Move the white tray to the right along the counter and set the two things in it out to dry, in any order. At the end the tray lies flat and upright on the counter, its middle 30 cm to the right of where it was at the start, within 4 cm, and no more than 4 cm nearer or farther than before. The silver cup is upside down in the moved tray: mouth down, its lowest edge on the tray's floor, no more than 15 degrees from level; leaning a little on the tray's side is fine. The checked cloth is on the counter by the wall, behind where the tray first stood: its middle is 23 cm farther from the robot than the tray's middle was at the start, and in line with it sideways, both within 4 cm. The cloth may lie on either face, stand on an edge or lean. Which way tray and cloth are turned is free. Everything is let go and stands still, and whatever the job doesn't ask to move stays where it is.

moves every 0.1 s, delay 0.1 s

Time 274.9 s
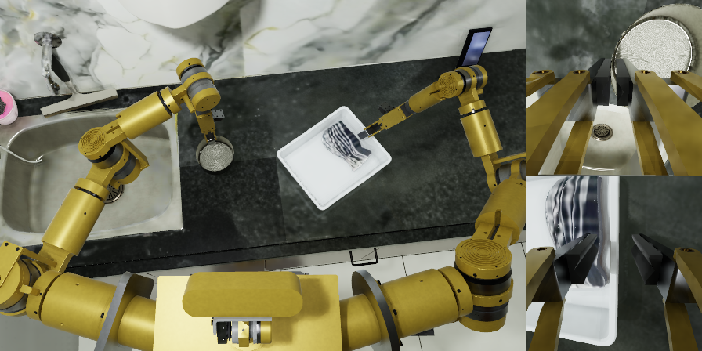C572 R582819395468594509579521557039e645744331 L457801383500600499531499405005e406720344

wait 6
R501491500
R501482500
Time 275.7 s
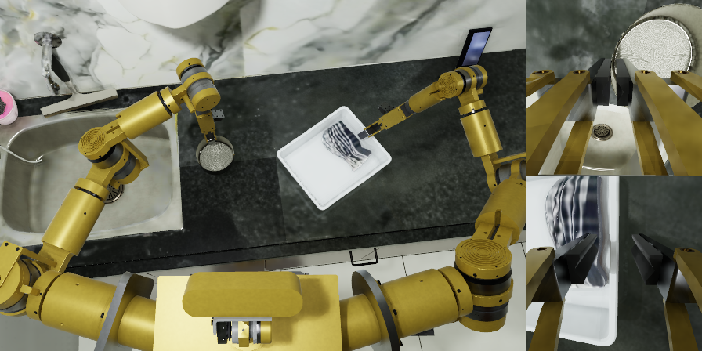C572 R582818395469595509579521557039e645744331 L457801383500600499531499405005e406720344

R496468499502500498540
R491458496503500497540
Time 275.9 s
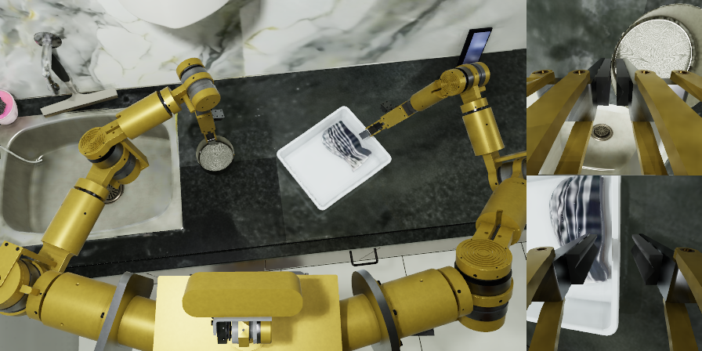C572 R582814394469595508580521557045e645742332 L457801383500600499531499405005e406720344

R476469490509499493533
R462485484513499490514
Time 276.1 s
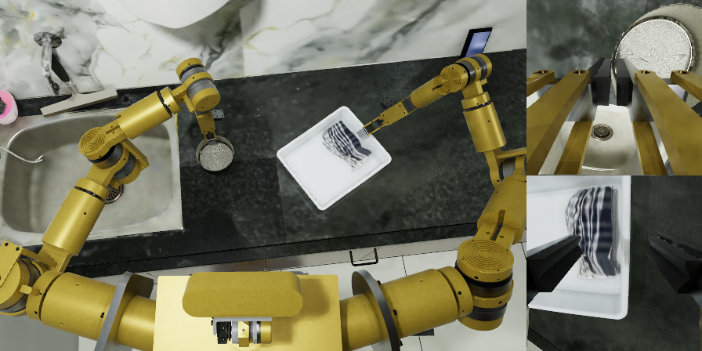C572 R580805393473595513581516556075e644740333 L457801383500600499531499405005e406720344

R468494485510497492500
R478496490506498496500
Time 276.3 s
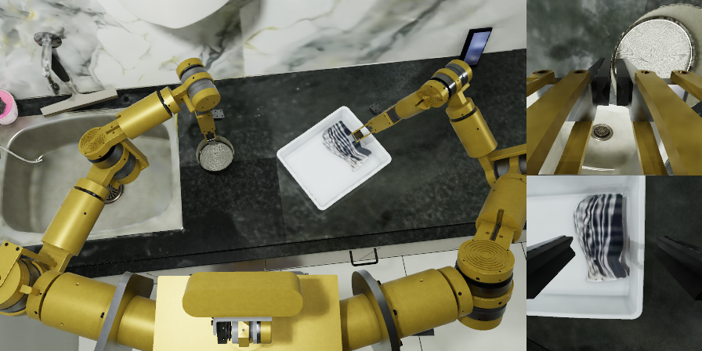C572 R573804389480596520582505558083e642741335 L457801383500600499531499405005e406720344

R489498495503499498500
R495499498
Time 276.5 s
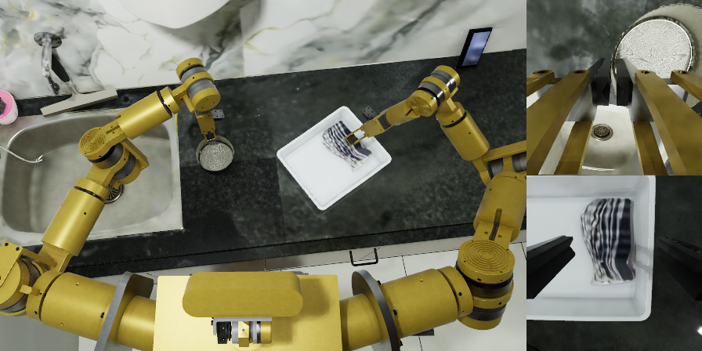C572 R569803388482595524581500558083e639741336 L457801383500600499531499405005e406720344

hold
hold
